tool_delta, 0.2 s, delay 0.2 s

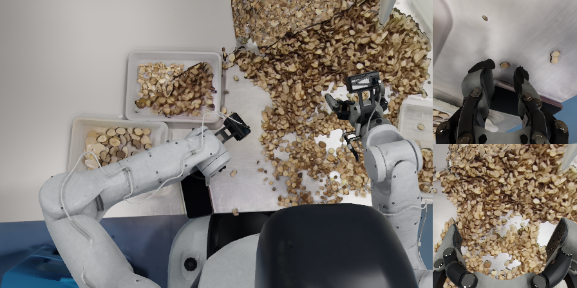R 334 1082 279, -16 59 79, 98 -4 22, 120. L -8 1250 127, 7 100 5, 64 0 -77, 24. Camera 1275, 0 99 13, 100 0 0

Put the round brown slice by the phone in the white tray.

L499501513500500500501
